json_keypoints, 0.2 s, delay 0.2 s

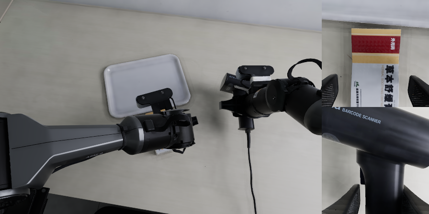R 353 -221 67, 29 5 -96, 17 -98 0, 44. L 256 -5 58, 28 17 -94, 46 -89 -3, 80. Camera 76 -38 615, 40 7 -91, 18 -98 0
{"right": {"points": [318.7, -226.7, 182.1, 347.7, -189.0, 67.3, 359.0, -252.4, 67.4]}, "left": {"points": [221.9, -25.6, 171.3, 278.3, -49.1, 56.6, 232.8, 39.8, 59.6]}}

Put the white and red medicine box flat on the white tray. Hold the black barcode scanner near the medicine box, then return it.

{"right": {"points": [318.8, -226.6, 182.2, 348.1, -191.0, 67.4, 358.6, -250.5, 67.5]}, "left": {"points": [220.8, -25.8, 150.0, 277.7, -50.7, 35.5, 232.6, 39.8, 38.1]}}
